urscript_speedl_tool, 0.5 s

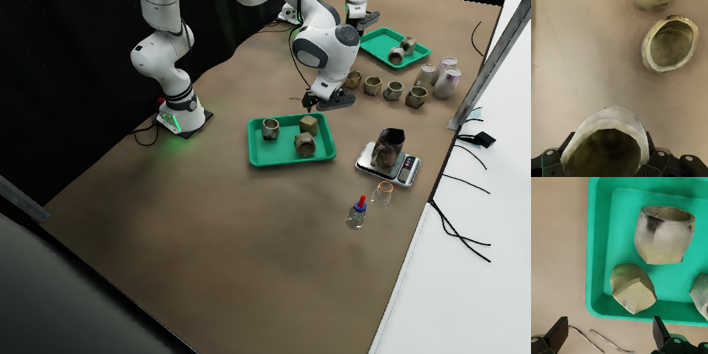R 159 725 865, -10 95 31, -98 -3 -21, 90. L 349 755 1316, 0 100 0, -77 0 -64, 72. Camera 865, -5 79 61, 100 6 0

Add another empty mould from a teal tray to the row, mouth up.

speedl(in_tool([0.166, 0.141, -0.022, 0.15, -0.39, 0.20]), a=5) # right
rq_move(0) # right
speedl(in_tool([0.023, 0.214, 0.038, 0.00, -0.02, 0.39]), a=5) # left
rq_move(162) # left
